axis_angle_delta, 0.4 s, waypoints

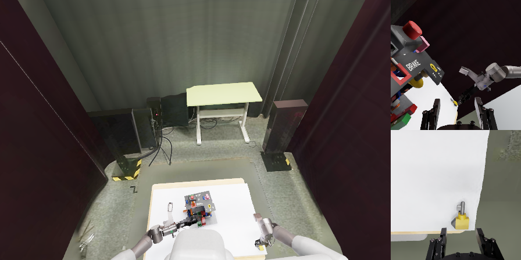R 186 -407 50, -13 -5 -99, 3 -100 4, 49. L 330 -5 208, 27 -96 0, -56 -16 81, 60. Camera -55 -9 1386, 71 -2 -71, -6 -100 -3

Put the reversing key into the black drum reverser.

right position: -0.6 -0.1 -3.1; rotation: 0.37 -0.57 -0.73 0.6; gripper: 5.0
left position: 0.0 0.0 0.0; gripper: 5.9
